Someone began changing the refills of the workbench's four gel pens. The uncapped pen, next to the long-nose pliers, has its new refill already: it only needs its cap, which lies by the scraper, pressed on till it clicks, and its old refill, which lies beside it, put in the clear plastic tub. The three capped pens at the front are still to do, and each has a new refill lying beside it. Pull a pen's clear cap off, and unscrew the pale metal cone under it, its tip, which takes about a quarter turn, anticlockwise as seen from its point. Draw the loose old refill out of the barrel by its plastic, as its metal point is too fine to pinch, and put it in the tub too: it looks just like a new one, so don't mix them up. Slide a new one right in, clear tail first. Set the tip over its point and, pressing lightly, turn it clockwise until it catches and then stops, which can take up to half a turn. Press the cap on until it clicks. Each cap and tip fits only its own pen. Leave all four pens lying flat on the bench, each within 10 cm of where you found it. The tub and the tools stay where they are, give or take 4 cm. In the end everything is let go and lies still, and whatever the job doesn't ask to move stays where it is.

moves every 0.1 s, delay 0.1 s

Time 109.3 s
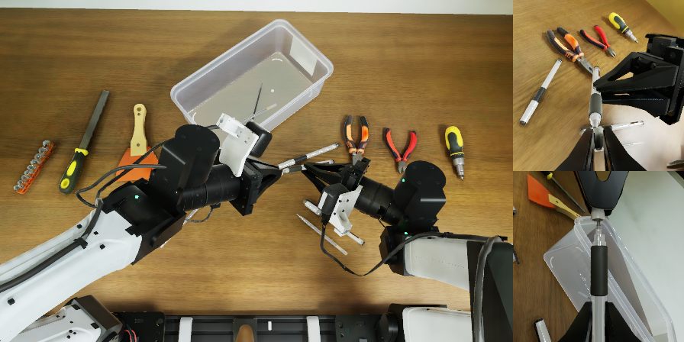C569 R522652309415515550522423560010 L511644304581548534556455431007

R500499499
R501499498
R501499498
R501499498
R501498499
R501498499
R501498499
R501498499
R500498499
hold
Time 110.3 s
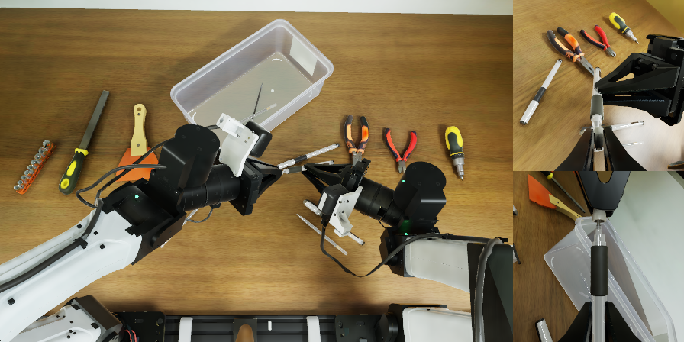C569 R522652309415515550522423560010 L511644304581548534556455431007

hold
hold
hold
L501501501
L502502501
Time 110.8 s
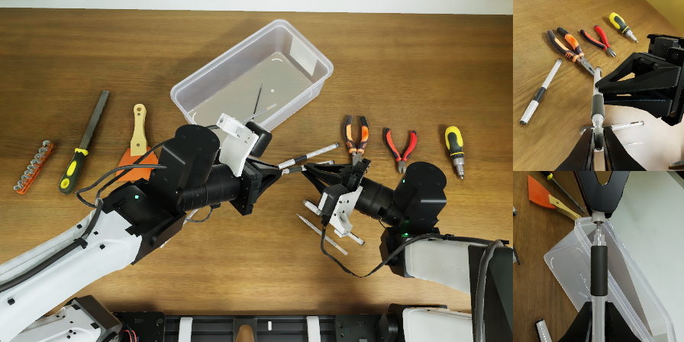C569 R522652309415515550522423560010 L511644304581548534556455431007

L503503501
L504505501
L502505501
L502504501
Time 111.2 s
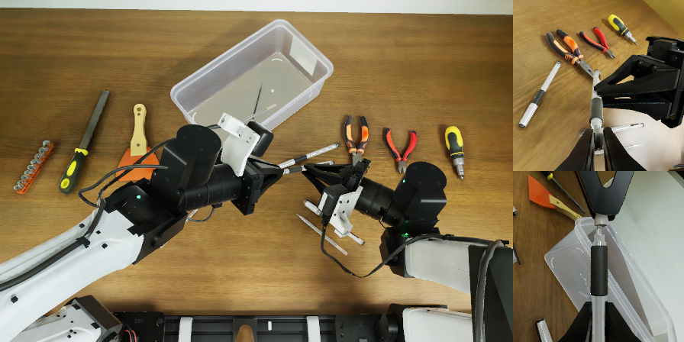C569 R522652309415515550522423560010 L511644304581547535556455430007

L501504501
L501504500
L501504500
L501504500
L501503500
L501502500
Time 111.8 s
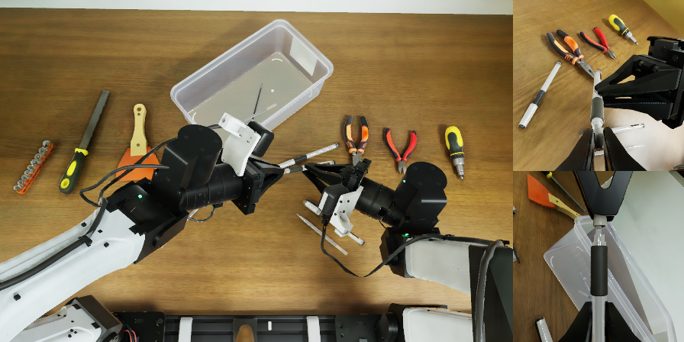C569 R522652309415515550522423560010 L512645304581548535556455430007

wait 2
L501500501
L502500502
L503501502
L503502502
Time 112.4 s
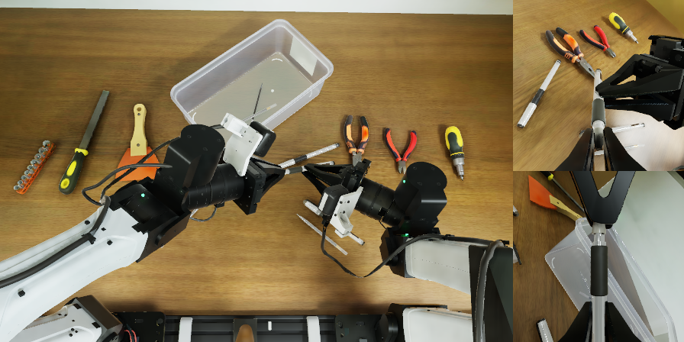C569 R522652309415515550522423561010 L512645305581548534556455431007

R499499499501499500491 L502502502
R497498498501498500491 L502502502
R496497496501496500491 L502501501
R494496494502495501491 L502501500
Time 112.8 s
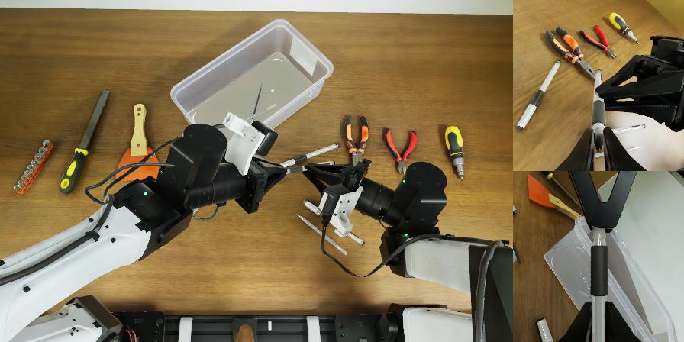C569 R522652309415516551522424561010 L513646305581548534556455431007

R493494492503493501491 L502500500513507505494
R491493491503492502491 L502500500525514511494
R491494491502492502491 L502501499535520516494
R491494491502492502491 L502501499540524518494
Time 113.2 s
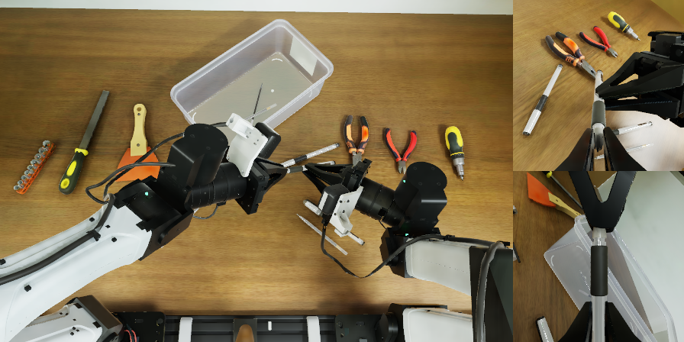C569 R522652309416516551522423560010 L513646305581548535552470420007

R491495490502492502491 L501502498542525520494
R491495490502492502491 L501501498544526520494
R491495490501492501491 L501502498544526520494
R491496490501492501491 L500502498544526520494
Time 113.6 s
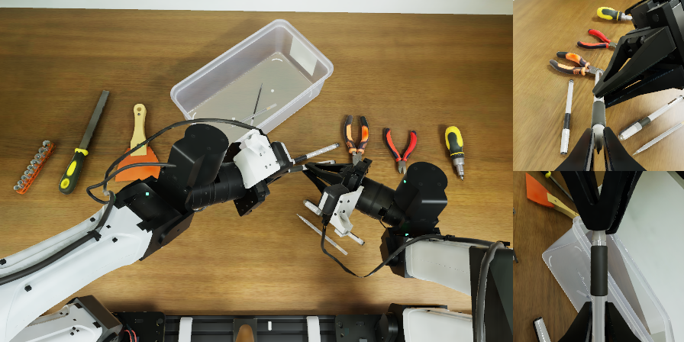C569 R522652309415515551522423560010 L514645305581548535535508407007

R492496491501492501491 L500503498544526520494
R492496491502493501491 L499503499544526520494
R492496492502493501491 L499503499544526520494
R492496491501493501491 L499503498545526520494
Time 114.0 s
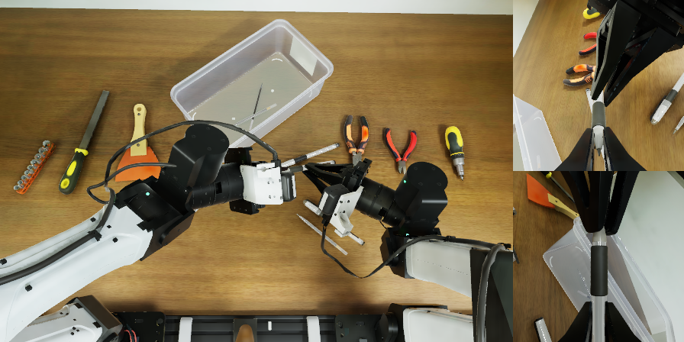C569 R522652309415515551522423560010 L514646305581548534507550413007

R492496491501493501491 L499503498544526520494
R492496491501493501491 L499504498544526521494
R492496491501492501491 L499504498544526521494
R492497491501492502491 L499504499544526521494
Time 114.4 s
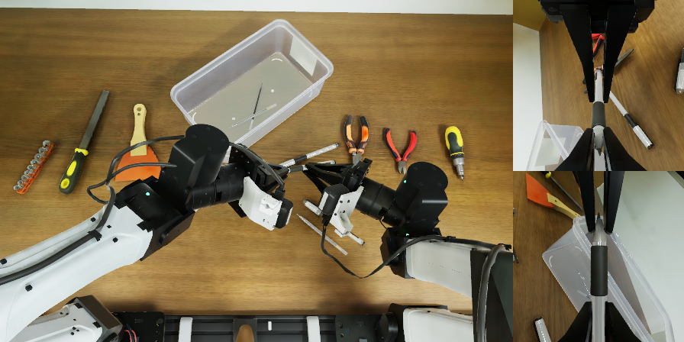C569 R522652309415516551522423560010 L514646304581548534477579443007

R492496492502492502491 L499503499544526520494
R492496491502492501491 L499503499544527520494
R500500500500500500491 L500500500500500500494
L500500500500500500494
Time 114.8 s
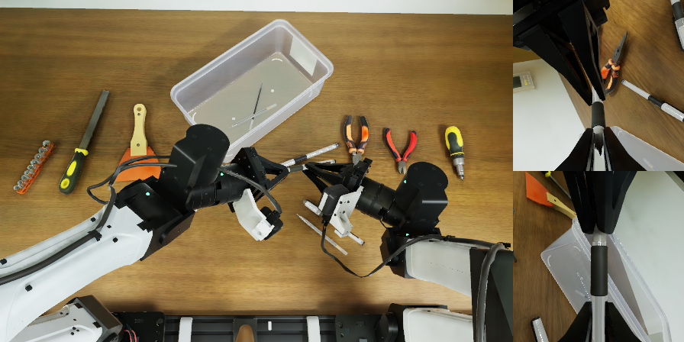C569 R522651309415515551521422558010 L514646304581548534456588480007

L500500500497499499494
hold
hold
L500500500501501500514
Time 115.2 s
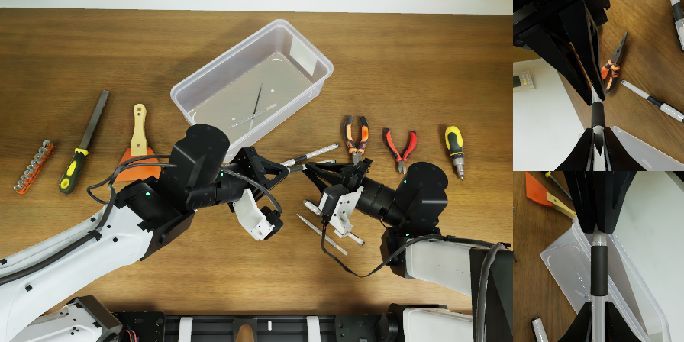C569 R522651309415515551521422558010 L514646304581548534457588478007

L500500500501501500514
L500500500501501500511
R503501504500503499491
R504502506501504499491
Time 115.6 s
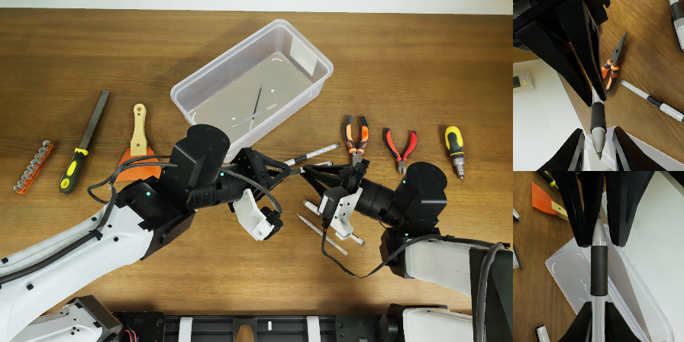C569 R521651308413514548520422560010 L514646304581548533456588479020

R504502506501504499491
R504503505500504499491
R503505504498503499491
R503504503498502499491 L493495496
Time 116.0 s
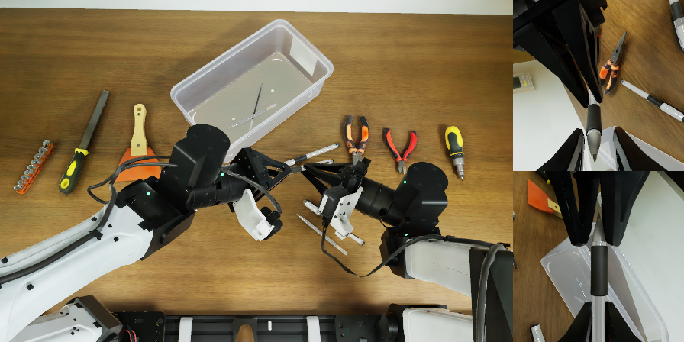C569 R522650309414514549521421558010 L514646304581548533456588479020

R502504502 L485491493
R502502501 L479491490496498499512
L475493491493494498512
L475511495482487496505
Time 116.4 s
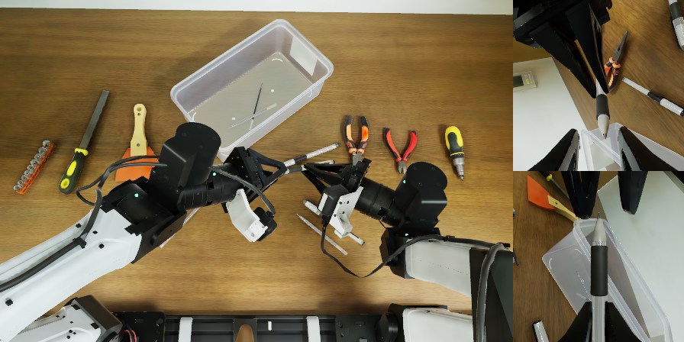C569 R522651309415515550521422559010 L510643303581548534457588479029

L475526498471480494500
L475537500463475492500
L475539501459473491500
L474542502457471491500
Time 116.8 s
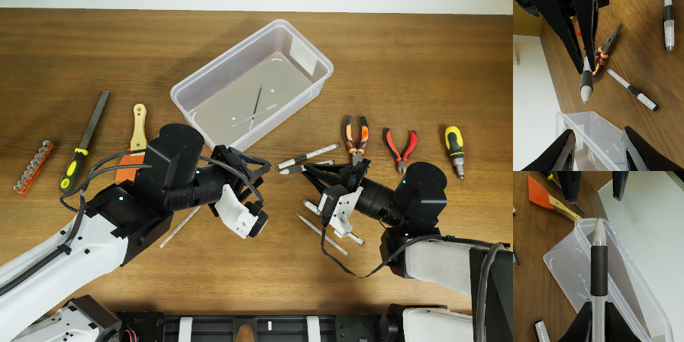C569 R522652309415515550521422559010 L504646305578551537468582453032

L474543502456471491500
L475542500456471491500
L475542499457471491500
L476540498457471490500
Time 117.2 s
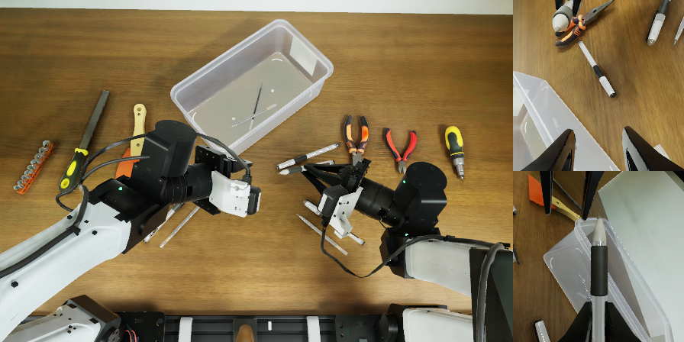C569 R522652309415515550521422559010 L497656308571561536491558419032

L477539498457471490500
L479536497458471490500
L483532498460471490500
L489531500472479492500
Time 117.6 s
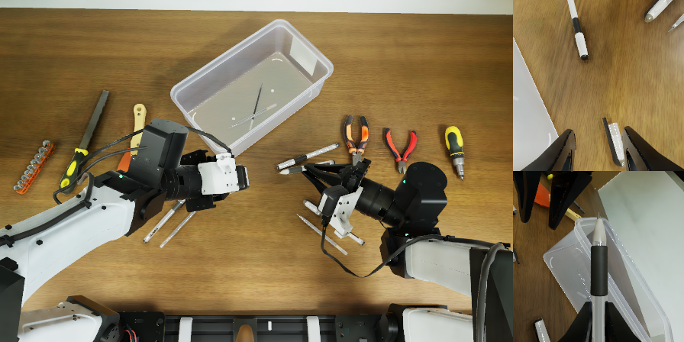C569 R522652309415515550521422559010 L490669309565570529520521404032

L493533501484487494500
L495523499491493496500
L494517491492496498500
L495511489493497499500
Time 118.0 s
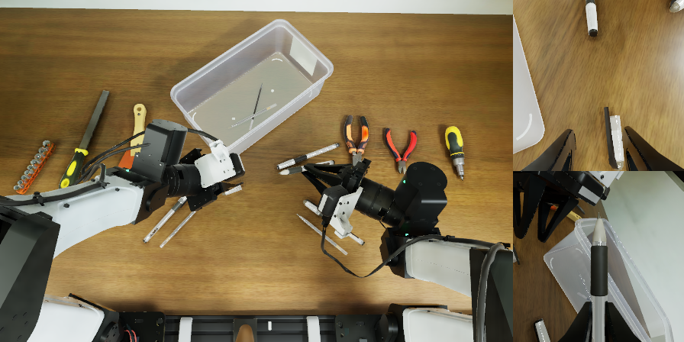C569 R522652309415515550521422559010 L489676312565571527533506406032

L496509490495498499500
L495509491495498499500
L495509490495498500500
L496507492496499500500
